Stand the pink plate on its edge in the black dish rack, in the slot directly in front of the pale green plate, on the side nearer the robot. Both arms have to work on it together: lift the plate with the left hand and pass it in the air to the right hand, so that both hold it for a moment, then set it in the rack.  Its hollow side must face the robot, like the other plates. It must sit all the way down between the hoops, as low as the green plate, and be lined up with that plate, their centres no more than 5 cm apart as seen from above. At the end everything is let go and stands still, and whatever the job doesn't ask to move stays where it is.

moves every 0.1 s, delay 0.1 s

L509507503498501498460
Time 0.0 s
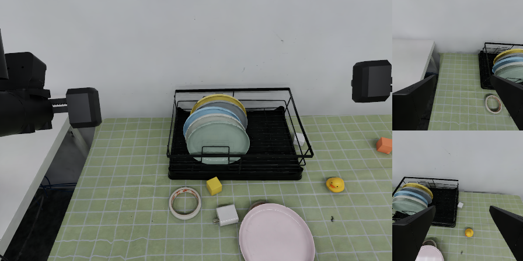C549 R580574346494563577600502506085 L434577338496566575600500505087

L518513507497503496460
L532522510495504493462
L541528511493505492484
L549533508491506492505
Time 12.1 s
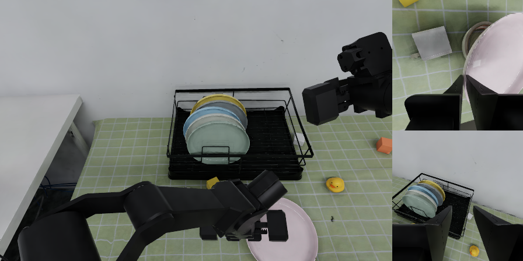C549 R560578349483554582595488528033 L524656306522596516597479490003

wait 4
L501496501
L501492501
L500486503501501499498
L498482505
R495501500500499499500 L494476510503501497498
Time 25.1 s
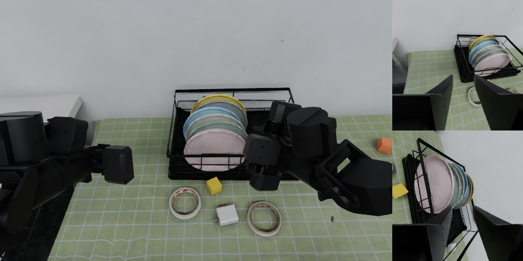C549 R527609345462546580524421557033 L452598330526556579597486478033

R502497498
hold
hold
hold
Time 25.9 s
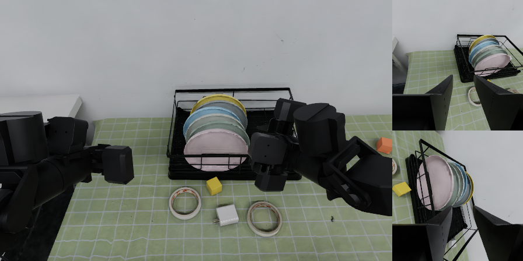C549 R528608344461548579524422558033 L452598330526556579597486478033

hold
hold
hold
hold
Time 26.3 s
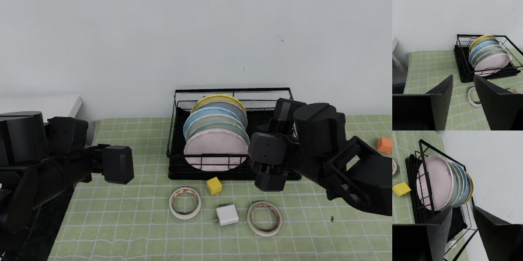C549 R528607344461547579524422558033 L452598330526556579597486478033

hold
hold
hold
hold
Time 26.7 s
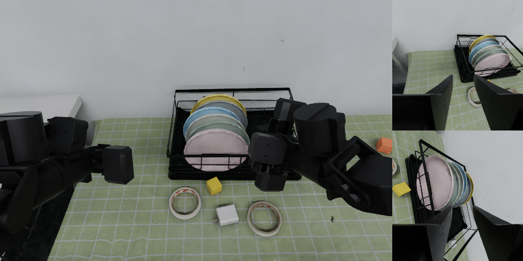C549 R528607344461547579524422558033 L452598330526556579597486478033

done
